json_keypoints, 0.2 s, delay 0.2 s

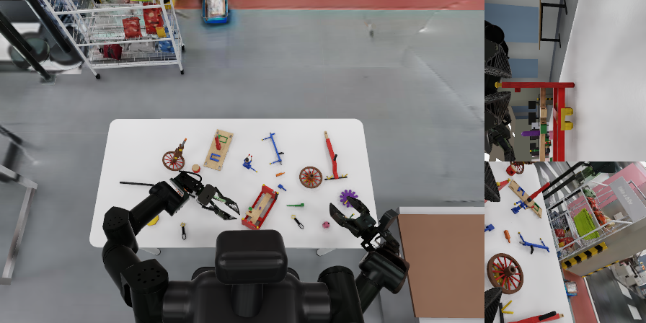R 362 -335 163, 81 54 -24, 39 -80 -46, 94. L 303 41 98, -49 -83 -27, 86 -51 0, 18. Camera 29 1 1346, 37 1 -93, 1 -100 -1
{"right": {"points": [265.5, -399.4, 191.9, 340.3, -289.8, 188.6, 384.6, -380.4, 136.5]}, "left": {"points": [362.1, 140.7, 130.4, 319.2, 31.8, 97.9, 286.8, 51.1, 98.0]}}

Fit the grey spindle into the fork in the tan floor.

{"left": {"points": [370.0, 152.3, 134.8, 327.7, 43.2, 102.2, 295.0, 62.5, 102.1]}}
